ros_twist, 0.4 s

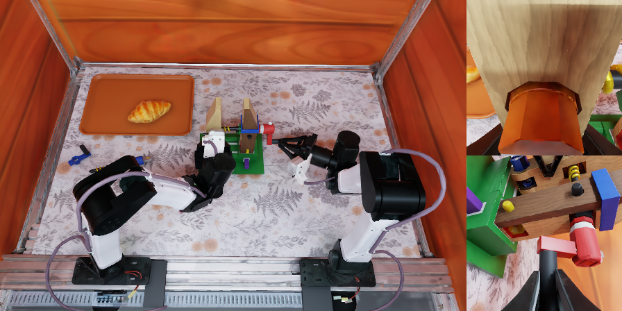R 349 -163 122, 44 89 -14, 28 1 96, 14. L 358 41 122, 97 0 -26, 0 -100 -1, 42. Camera -146 5 957, 48 -2 -88, 0 -100 3

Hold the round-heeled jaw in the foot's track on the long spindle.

right_twist: {linear: {x: 0.024, y: 0.001, z: -0.011}, angular: {x: 0.02, y: -0.01, z: 0.02}}
right_gripper: {position: 0.000}
left_twist: {linear: {x: 0.000, y: 0.000, z: -0.001}, angular: {x: 0.00, y: 0.00, z: 0.00}}
left_gripper: {position: 0.000}
